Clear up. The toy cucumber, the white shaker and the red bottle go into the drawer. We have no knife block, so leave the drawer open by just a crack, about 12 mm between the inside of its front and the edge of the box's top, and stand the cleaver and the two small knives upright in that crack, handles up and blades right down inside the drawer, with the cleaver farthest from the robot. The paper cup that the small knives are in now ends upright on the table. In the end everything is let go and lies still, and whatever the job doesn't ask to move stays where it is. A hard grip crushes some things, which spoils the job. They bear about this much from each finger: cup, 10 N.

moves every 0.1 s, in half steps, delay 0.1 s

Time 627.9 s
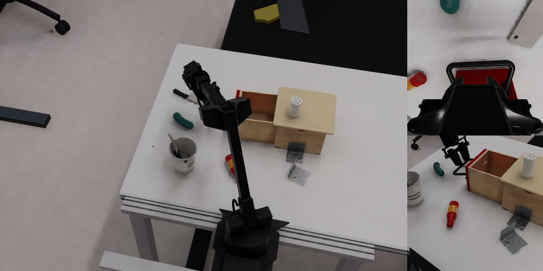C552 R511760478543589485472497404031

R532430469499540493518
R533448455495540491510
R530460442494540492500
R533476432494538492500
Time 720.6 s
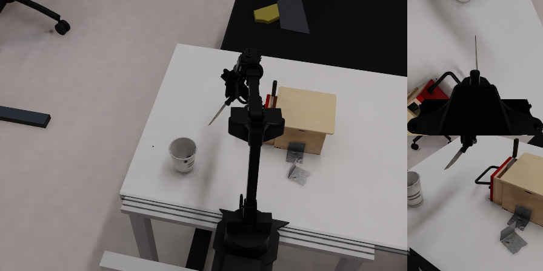C552 R518741472482598506568517429012

R545458495528484475490
R543458493527484473490
R545458492527486473490
R542458492527484476490
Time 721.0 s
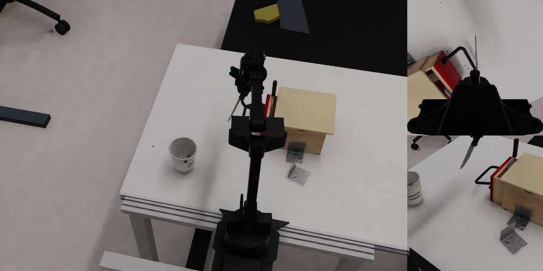C552 R526733470499598522579514441012

R545462492527484476490
R546464491527486473490
R545472489524488475490
R539480491521488478490
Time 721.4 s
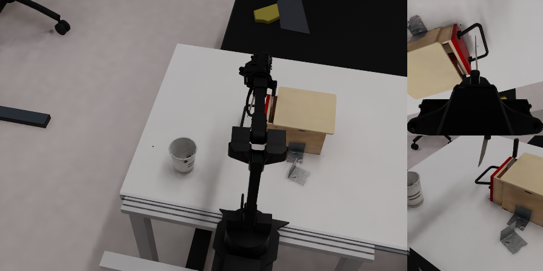C552 R535727469512592538588508452012

R535486492517490483490
R522492495511496491490
R520494496509498492490
R520496496508496491490
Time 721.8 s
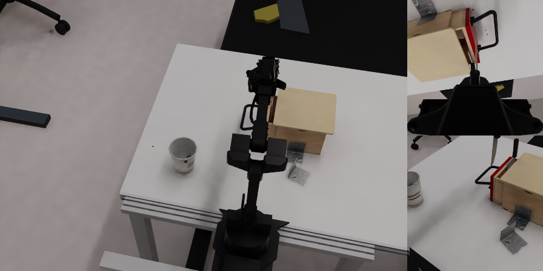C552 R540726468518586547591504458012

R519496495508494491490
R519496498510494490490
R520494496510496490490
R520496496508496491490
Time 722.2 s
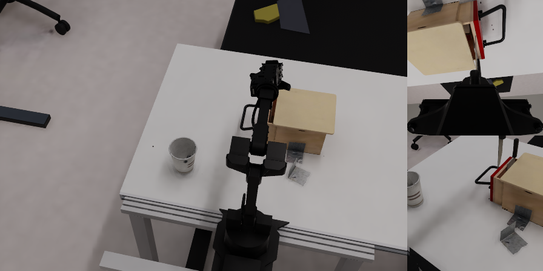C552 R543726467522583552592500461012

R516496497508496494490
R510496500505498496490
R504496499
R503496500
